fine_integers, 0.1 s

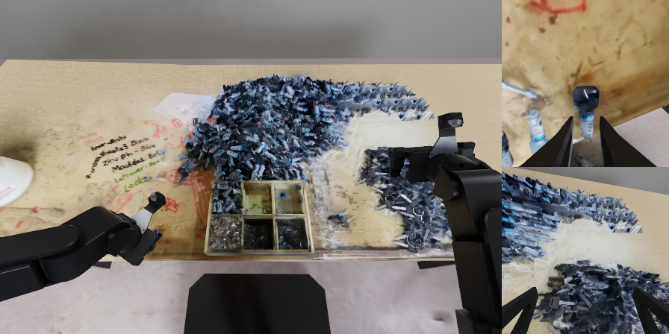R 511 -352 140, 82 -12 -56, -2 -98 18, 99. L 320 272 20, 4 -2 -100, -49 -87 -1, 28. Base. Camera 217 23 567, 50 1 -87, 1 -100 0
51051,-35189,13973,26346,999,13784,9919,31964,27165,1957,30297,-8025,707,2838,0,0,0

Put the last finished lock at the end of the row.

51070,-35172,13963,26332,987,13811,9919,31798,27179,2135,30340,-7977,533,2994,0,0,-3
